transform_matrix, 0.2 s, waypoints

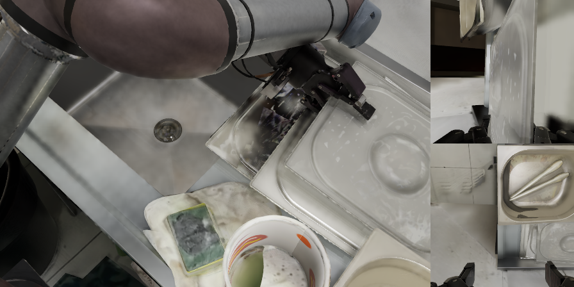R 370 -344 415, 46 0 -89, -1 100 0, 88. L 641 87 89, 9 -93 -37, -4 36 -93, 46. Camera 154 -5 758, 36 32 -88, 66 -75 0
right matrix: -0.886 -0.009 0.463 0.370 -0.007 1.000 0.005 -0.344 -0.463 0.001 -0.886 0.415; gripper: 0.088
left matrix: -0.995 -0.040 0.094 0.641 -0.102 0.364 -0.926 0.087 0.003 -0.931 -0.366 0.089; gripper: 0.046

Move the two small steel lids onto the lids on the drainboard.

left matrix: -0.974 -0.109 0.198 0.641 -0.226 0.457 -0.860 0.101 0.004 -0.883 -0.469 0.088; gripper: 0.058
